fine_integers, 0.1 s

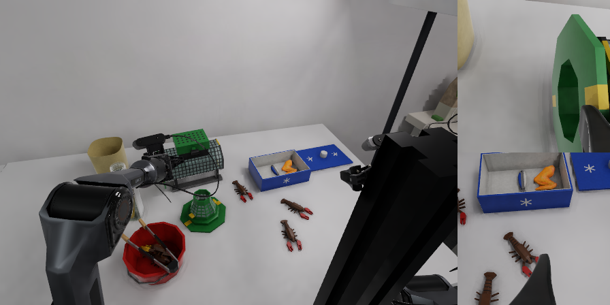R 237 -292 242, 79 1 -61, 1 -100 -1, 74. L 519 192 132, 81 7 -58, 11 -99 3, 7. Camera -143 116 650, 78 -18 -60, -22 -98 0
23695,-29241,24172,-28121,-109,-13790,7422,51893,19200,13164,-27654,-1790,-14355,659

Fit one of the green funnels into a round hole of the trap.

23702,-29239,24175,-28123,-117,-13788,7499,51638,19669,11992,-27499,-1507,-13996,400
